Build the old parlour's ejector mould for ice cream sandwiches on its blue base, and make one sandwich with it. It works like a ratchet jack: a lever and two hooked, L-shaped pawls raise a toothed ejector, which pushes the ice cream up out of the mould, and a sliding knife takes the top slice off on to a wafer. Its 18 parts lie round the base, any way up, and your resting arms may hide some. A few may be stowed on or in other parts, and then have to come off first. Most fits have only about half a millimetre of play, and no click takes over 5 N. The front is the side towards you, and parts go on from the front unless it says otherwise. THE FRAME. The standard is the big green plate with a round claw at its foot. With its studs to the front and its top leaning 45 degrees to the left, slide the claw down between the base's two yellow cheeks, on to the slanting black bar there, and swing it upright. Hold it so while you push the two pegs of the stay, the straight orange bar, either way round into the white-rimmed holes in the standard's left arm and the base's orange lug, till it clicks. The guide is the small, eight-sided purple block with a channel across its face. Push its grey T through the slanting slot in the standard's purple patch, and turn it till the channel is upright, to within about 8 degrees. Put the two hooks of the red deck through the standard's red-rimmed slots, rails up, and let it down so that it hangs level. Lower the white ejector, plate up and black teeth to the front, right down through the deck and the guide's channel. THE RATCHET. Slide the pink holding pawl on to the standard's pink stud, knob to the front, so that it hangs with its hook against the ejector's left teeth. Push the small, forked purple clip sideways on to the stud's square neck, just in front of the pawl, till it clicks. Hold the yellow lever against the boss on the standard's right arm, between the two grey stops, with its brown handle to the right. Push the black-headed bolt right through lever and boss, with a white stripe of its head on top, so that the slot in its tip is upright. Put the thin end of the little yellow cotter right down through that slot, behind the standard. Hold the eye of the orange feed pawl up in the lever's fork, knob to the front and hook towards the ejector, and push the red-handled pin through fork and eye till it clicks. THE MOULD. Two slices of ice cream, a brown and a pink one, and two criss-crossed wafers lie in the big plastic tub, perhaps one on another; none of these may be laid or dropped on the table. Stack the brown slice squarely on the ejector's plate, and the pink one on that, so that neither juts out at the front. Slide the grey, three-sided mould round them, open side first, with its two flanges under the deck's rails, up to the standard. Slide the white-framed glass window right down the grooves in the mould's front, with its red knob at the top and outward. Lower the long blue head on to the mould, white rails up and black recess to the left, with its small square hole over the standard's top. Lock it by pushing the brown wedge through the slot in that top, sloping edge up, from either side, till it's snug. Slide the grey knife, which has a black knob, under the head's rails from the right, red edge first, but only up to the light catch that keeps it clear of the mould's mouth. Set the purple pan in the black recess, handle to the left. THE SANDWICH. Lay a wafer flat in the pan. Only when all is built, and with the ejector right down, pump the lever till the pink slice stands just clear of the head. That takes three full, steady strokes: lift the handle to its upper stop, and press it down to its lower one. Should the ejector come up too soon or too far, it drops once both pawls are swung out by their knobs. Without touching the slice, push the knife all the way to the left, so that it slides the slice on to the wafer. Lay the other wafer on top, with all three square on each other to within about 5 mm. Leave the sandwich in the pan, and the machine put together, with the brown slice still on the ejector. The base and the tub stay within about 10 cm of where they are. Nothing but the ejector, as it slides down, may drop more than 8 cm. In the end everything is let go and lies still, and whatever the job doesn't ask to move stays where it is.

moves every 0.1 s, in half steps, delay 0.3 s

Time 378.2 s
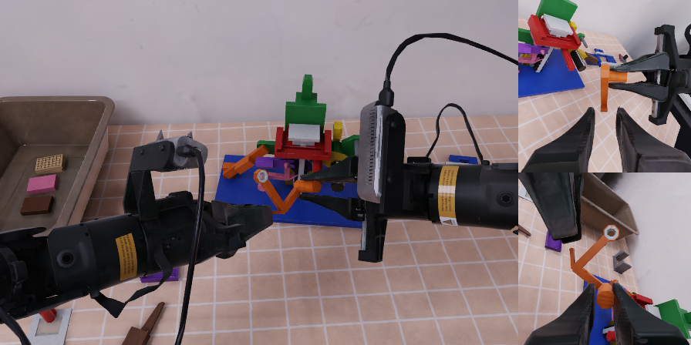C547 R511590333418539541509437577013 L500590324580534549559439446020

L517502517
L515504518
L514502517
L508500514
L506498511
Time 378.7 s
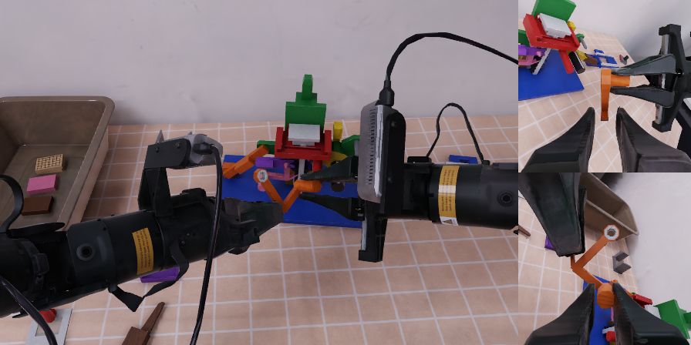C547 R511590333418539541509437577013 L503591326580534549559439446020

L503498511
L501498510
L503498509
L503498509
L501498507
L501498504
hold
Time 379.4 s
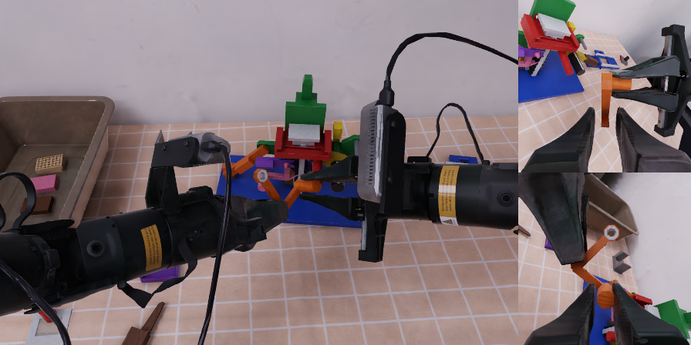C547 R511590333418539541509437577013 L504592327580534549559440446020

hold
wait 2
L500500500501500499481
L500500500501500499481
L501498499501500499494
L501498499499500499495
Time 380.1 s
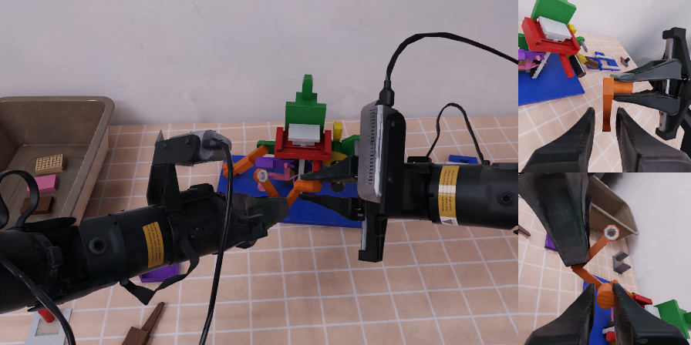C547 R511590333418539541509437577013 L504592328580534550559440446013

L501500499499500499495
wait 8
R500500500500500500514
R500500500500500500510
R500500500500500500507
hold
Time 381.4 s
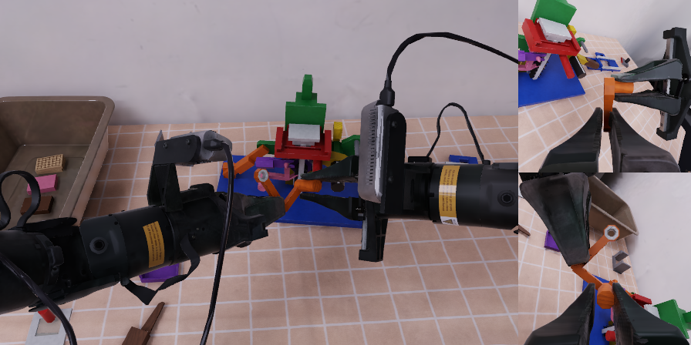C547 R511590333418539541509437577015 L504592328580534550559440446007

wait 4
R507496496
R514494492
R540482486500502500500
R562472483501504499500
R576464512506518500500
R582460540510530499500
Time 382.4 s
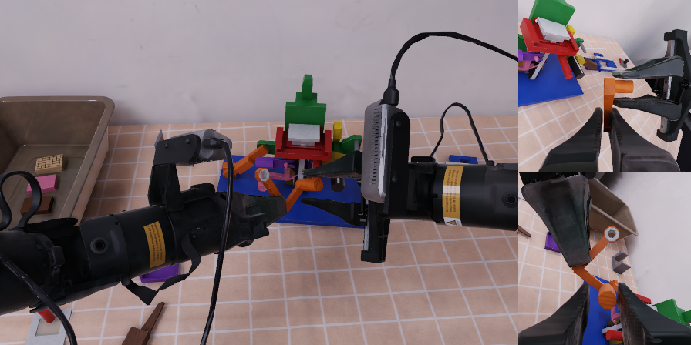C547 R512589332417538542510437577023 L504591328580533550559439446007

R589460584511550500500 L504500504508502506495
R598460617513566501500 L507498510517506511495
R618464634507578501500 L517492523537510520495
R635464634506584500500 L527484536552514527495
R649482617493586501500 L535478541565516534495
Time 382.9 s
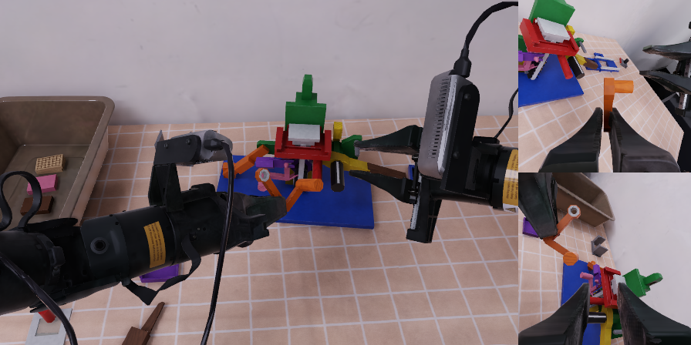C547 R526581338426535557523434571023 L504592328580533550559441445007

R658500597483588503500 L535478544568516537495
R652530566465584507500 L537478543568516537495
R644548540453580512500 L537480543568516537495
R613566506440568522500 L538480541566516539495
R584578482435558528500 L539480540568516540495
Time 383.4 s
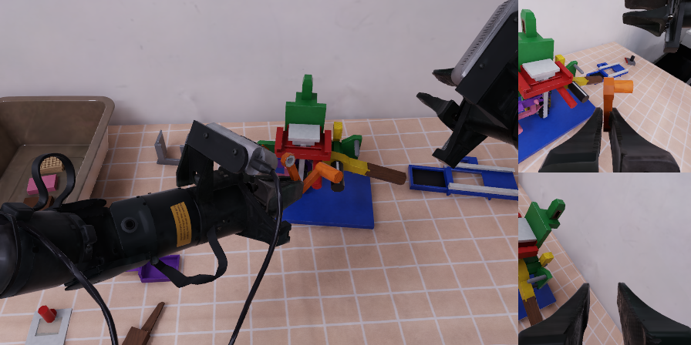C547 R553576361469536588559435548023 L510590334579531552560478423007

R533582456426540539500 L525484528547510527495
R490578439423526548500 L513488516524504513495
R440554430426504556500 L504492507507500501495
R407534426433492563500 L503492506
R380498427444476569500 L503490506
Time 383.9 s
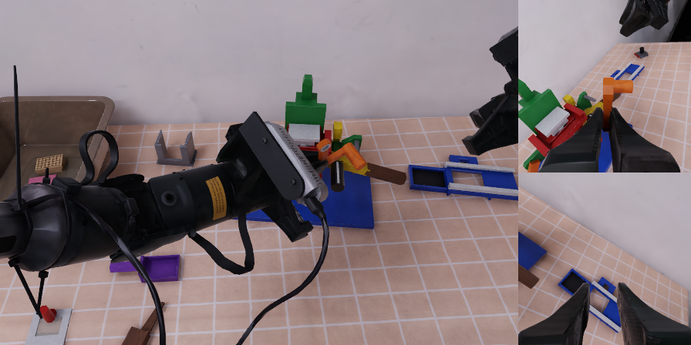C547 R570588359495568573587466537023 L517588341579529555548526417007

R365470428453468572500 L503490506
R362432434466458573500 L503490503
R365408437474454576500 L501494501
R411430458487466552500
R453462479494480528500
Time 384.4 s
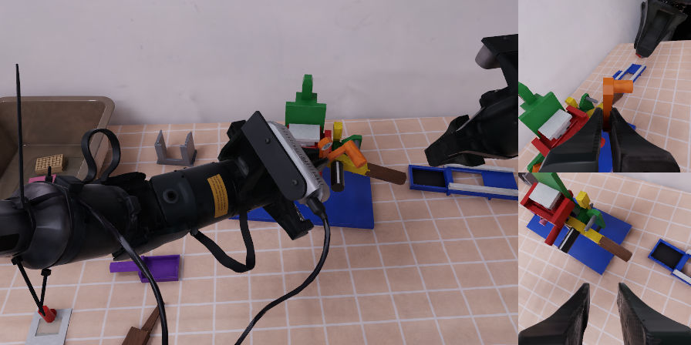C547 R550589344456581539585524547023 L517588341578529555548528417007

R487492496497492508500
R499502501
hold
hold
hold
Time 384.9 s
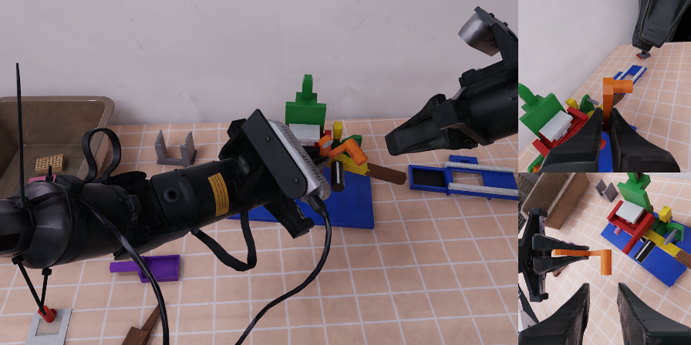C547 R535579338430567524567550555023 L517587341578528555549528417007

hold
hold
hold
hold
R489510503
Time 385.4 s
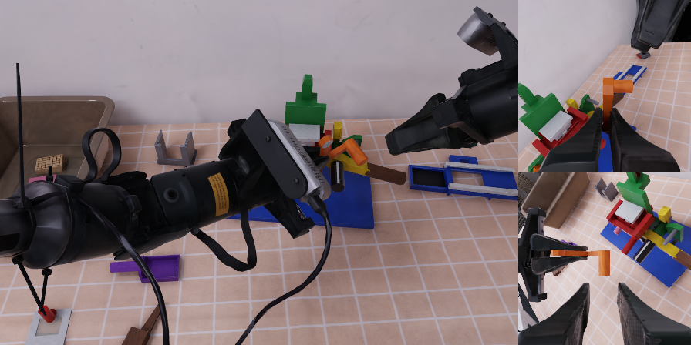C547 R536579339430568523567550556023 L517587341578528555549528417007

R477520506
R470528510
R469532508499500501500
R474530508
R477526506
R486518503
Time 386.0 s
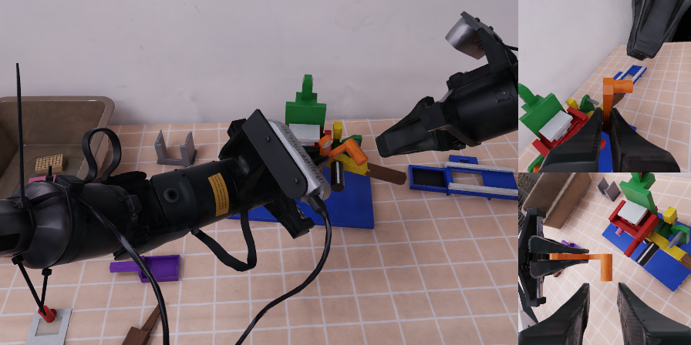C547 R533581339429567522566550556023 L517587341578528555549528417007

R487518501
R487518501
R486520503
R486520503
R487518501
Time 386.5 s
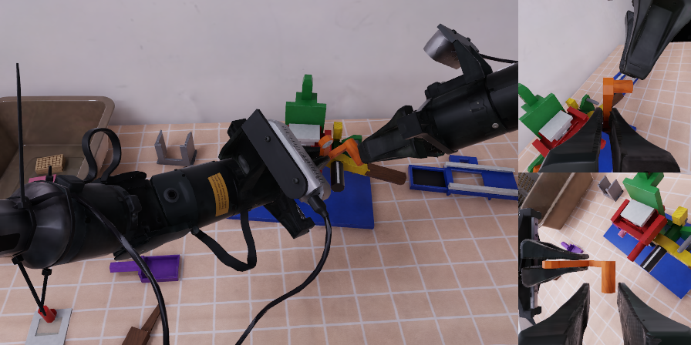C547 R529584340429567522565551556023 L517587341578528555549528417007

R492514500
R494512497
R497510497
R497510497
R497508497
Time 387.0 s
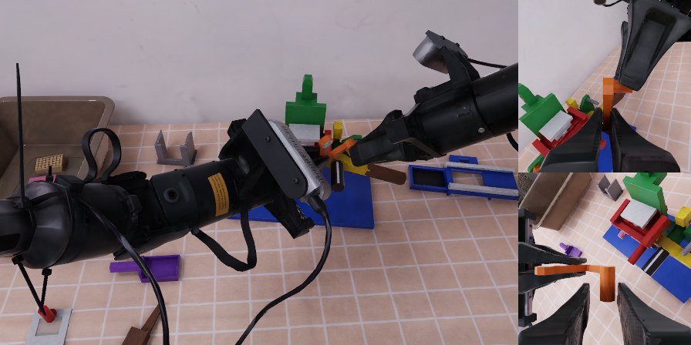C547 R527586341429567522565551556023 L517587341578528555549528417007

R497508497
R499506499
hold
hold
hold
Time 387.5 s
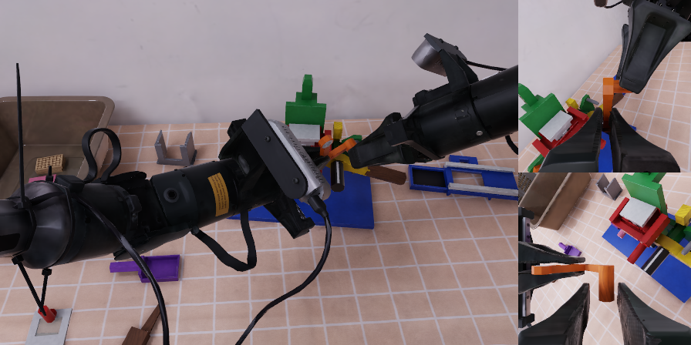C547 R527587341429567522566551556023 L517587341578528555549528417007

hold
R501500499499500499484
R501500499500500500484
R500500497500500500493
R499500499500500500494
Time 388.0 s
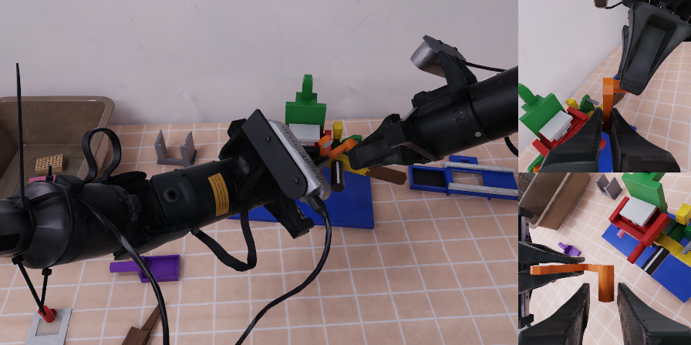C547 R527587341429567522566551555019 L517587341578528555549528417007

R500500497500498500495
R500500497500498500495
hold
hold
hold
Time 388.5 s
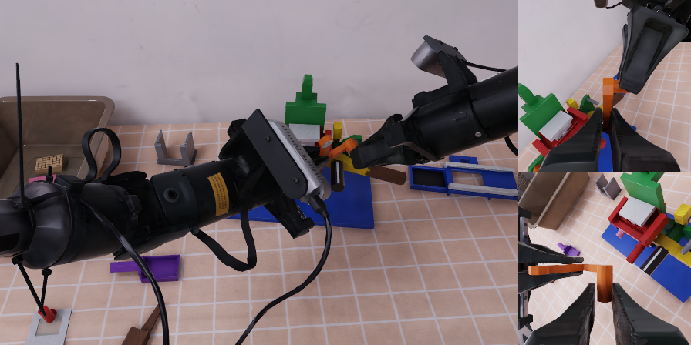C547 R527587341429567523566551555013 L517587341578528555549528417007

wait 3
L499500501500500500514
R500500497 L499502501500500500510
L499502501500500500506
hold
R500496500 L493498496
R499496499 L489498491
R499496499 L469494474497500500500
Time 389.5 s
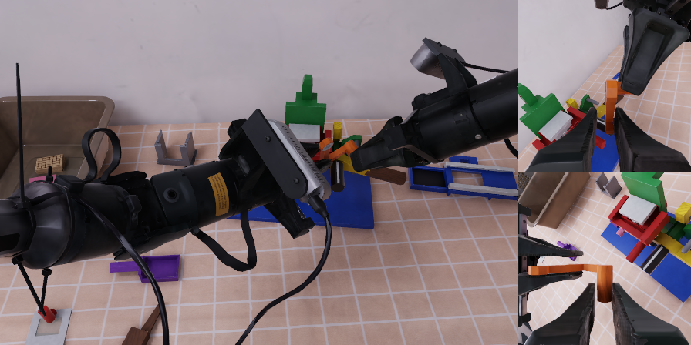C547 R527588341429567522566550556013 L517587341578528555549528417016

L449494463494500500500
L452512460482498493500
L466528463469496486500
L492548474451492473500
L510556487438488463500
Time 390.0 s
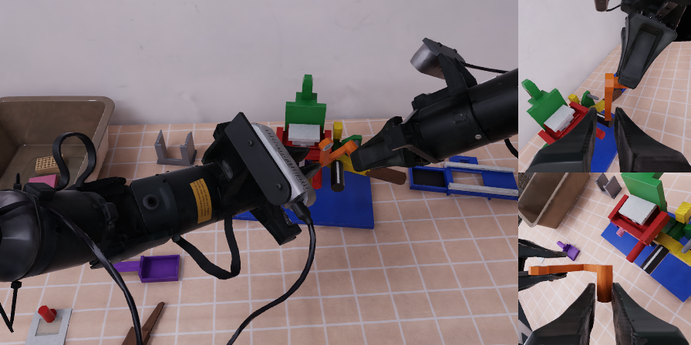C547 R527588341429567522566550556013 L512586338578529555549527417016

L518556499432482454507
L521556504427478451507
L523554506427476449500
L521552507427476449500
L518550510430476449500
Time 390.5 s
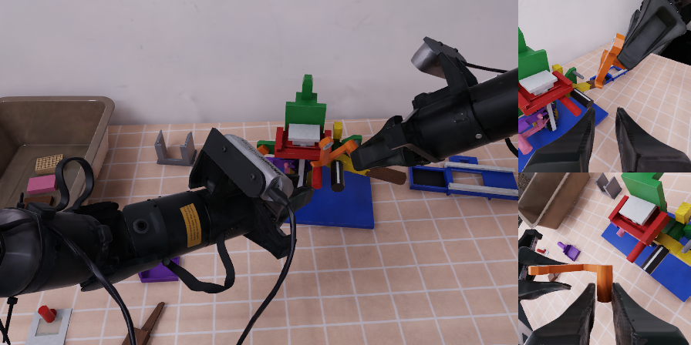C547 R527588341429567522566551556013 L512594335580530552557486419021

L517548511430474449500
L515544513431472447500
L513540516432472446500
R483488491501496501490 L507528521435470443500
R466478483504492501490 L504520527440470442500
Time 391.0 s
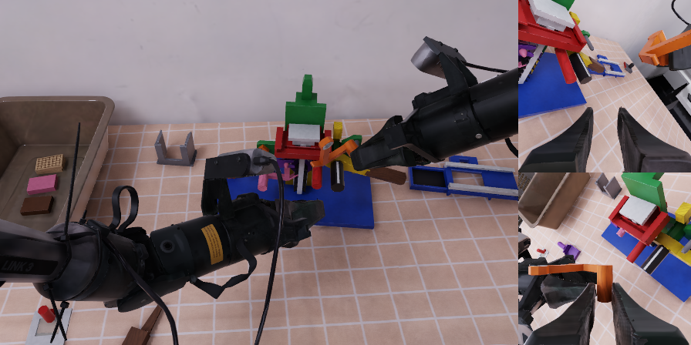C547 R527588341429567522566551556013 L515604336580528553555433451023

R460504491497506506490 L503508520459480459500
R463536505489522508490 L501504510480490477500
R484572518479538507490 L503500503494496491500
R501594527475546506490
R517598526475544503490
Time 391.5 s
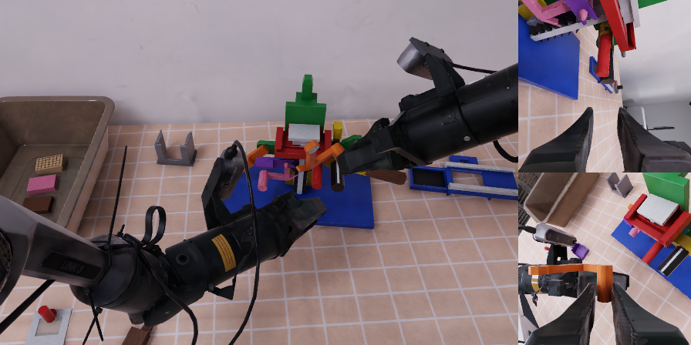C547 R522587338428566521564552556013 L516609340578523558533406493023

R524592521477538500490
R520580517480532497490
R515574516482528496490
R503572514482524496490
R490570510483520497490
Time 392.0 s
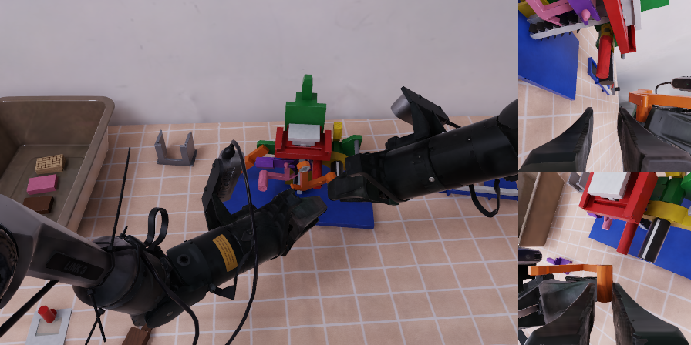C547 R522603341433568530574560529013 L517609340578522559530405495023

R486572506483518497490
R486572500483514497490
R499570499483514497490
R508566500483514497490
R521546516490518496490
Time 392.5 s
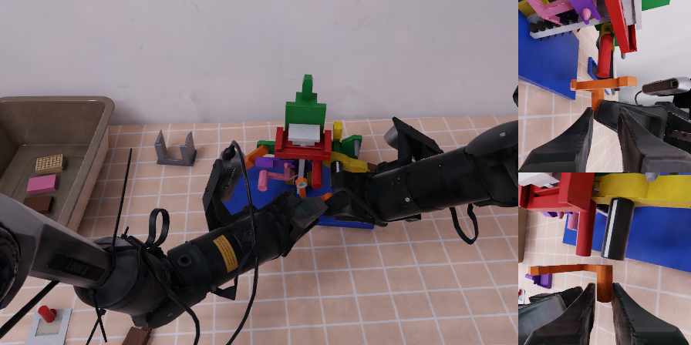C547 R522615343439573532579561510013 L517609340578522559530405495023

R530530533497520494490
R538512550504524493490
R543502561509524494490
R532498550507518496490
R520500531506510497490
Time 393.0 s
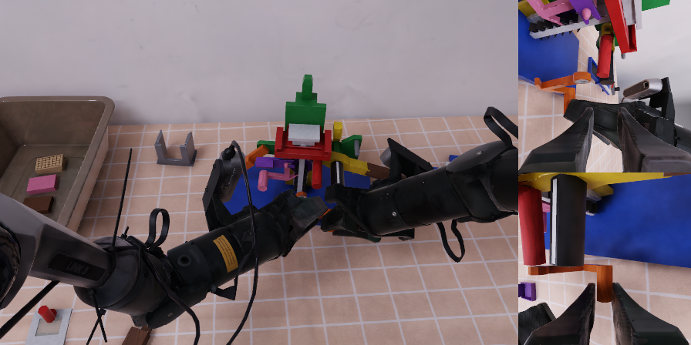C547 R523623344444576533580560498013 L517609340578522559530405495023

R510504516
R506506511
R506508509
R506508509
R506506509
